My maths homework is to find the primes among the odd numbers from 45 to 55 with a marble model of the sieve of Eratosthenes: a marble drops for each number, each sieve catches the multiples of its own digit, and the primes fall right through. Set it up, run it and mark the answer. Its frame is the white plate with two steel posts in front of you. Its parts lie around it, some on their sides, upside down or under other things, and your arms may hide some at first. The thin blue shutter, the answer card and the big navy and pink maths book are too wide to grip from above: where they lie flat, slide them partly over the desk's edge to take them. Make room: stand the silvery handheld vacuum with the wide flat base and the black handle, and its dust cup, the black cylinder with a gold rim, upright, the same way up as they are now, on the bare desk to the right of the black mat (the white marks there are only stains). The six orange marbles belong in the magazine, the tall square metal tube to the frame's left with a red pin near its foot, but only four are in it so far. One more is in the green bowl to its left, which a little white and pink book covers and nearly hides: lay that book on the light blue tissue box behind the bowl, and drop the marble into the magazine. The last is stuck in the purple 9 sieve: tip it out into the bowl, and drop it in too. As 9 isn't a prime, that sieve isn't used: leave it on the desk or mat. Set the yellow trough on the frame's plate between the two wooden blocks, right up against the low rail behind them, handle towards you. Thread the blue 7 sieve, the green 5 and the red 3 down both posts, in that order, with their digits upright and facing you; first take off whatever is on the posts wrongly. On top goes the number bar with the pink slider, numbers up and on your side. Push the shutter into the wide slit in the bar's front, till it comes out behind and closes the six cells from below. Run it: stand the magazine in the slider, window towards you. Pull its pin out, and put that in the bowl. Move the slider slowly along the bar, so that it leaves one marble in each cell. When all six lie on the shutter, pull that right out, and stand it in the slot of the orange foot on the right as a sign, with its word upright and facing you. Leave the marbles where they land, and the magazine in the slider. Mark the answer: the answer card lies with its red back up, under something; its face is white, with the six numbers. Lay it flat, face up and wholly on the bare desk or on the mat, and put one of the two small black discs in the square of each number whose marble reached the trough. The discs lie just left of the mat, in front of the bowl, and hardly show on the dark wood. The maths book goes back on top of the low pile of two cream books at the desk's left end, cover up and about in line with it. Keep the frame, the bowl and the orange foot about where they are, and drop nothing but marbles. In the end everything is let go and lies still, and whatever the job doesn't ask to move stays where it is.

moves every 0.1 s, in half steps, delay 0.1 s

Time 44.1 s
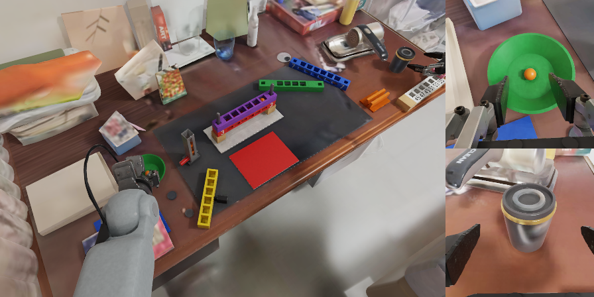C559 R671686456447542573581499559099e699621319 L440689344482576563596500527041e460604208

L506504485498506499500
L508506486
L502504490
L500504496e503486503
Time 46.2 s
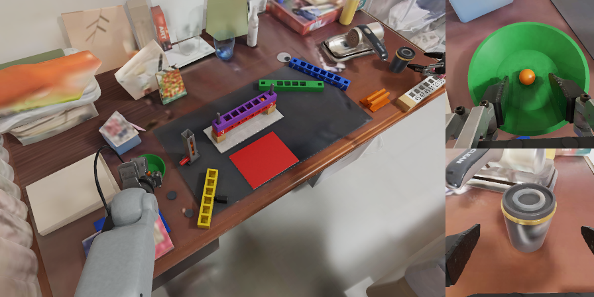C559 R671686456447542573581499559099e699621319 L440700349485576563597500523041e462601220

L496506505500500500494
L497502501500502500494
L496500500500500500488
L494502498498500499488
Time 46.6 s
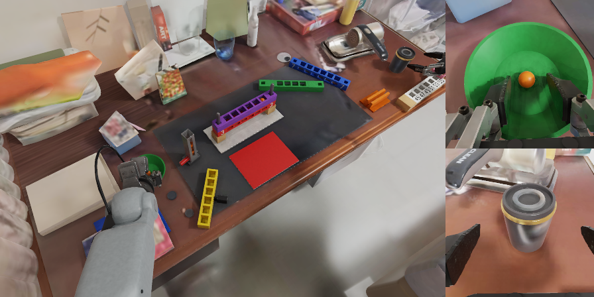C559 R671686456447542573581499559099e699621319 L440701350486576563597500523035e462601221

L496502499498500499488
L496500500500500500488
L497500501500498500488
L496500499499498502488
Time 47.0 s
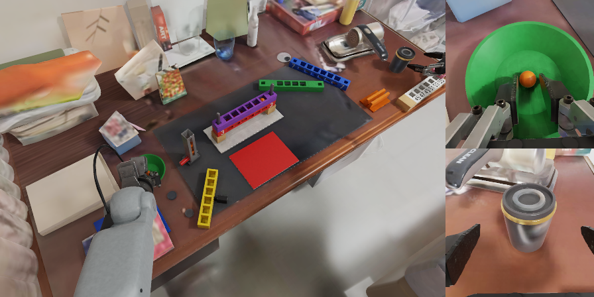C559 R671686456447542573581499559099e699621319 L439701350486577563597499523020e462601221

L498500499499500502490
L500500500500500500491
L500500500500500500494
L500500500500500500494
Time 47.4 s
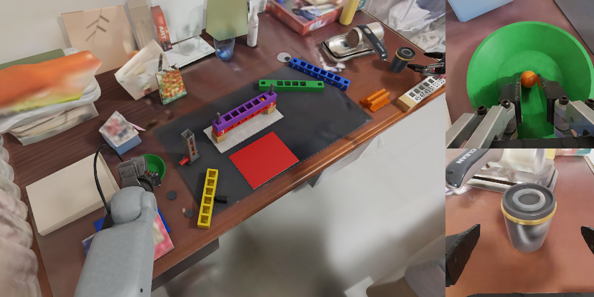C559 R671686456447542573581499559099e699621319 L439701350485577562597500523016e462601221

L498500499500500500504
L498500499
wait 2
L500464500
L500426500
L509394510
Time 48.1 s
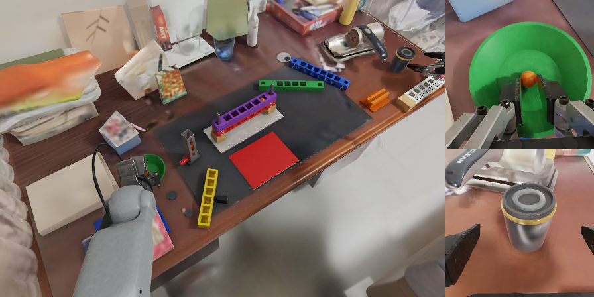C559 R671686456447542573581499559099e699621319 L439697349486578561597500523016e462600220

L519388512
L533388515
L541388516
L557396520e525436501
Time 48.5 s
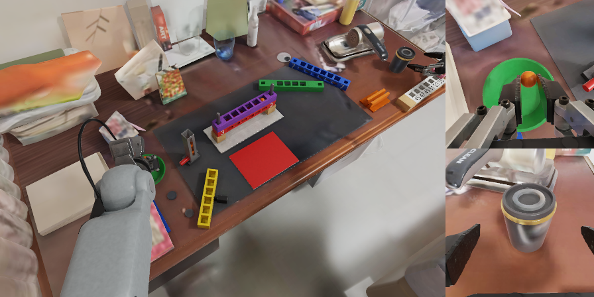C559 R671686456447542573581499559099e699621319 L444677351485577562597499524016e464592216

L568402524e532428510
L566430519
L562454518
L561470515
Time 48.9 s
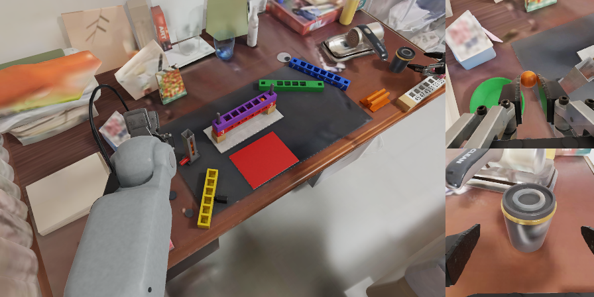C559 R671686456447542573581499559099e699621319 L456660355485577562597499524016e469582218

L542478512e526458516
L536490512e528458517
L529500507
L532504506
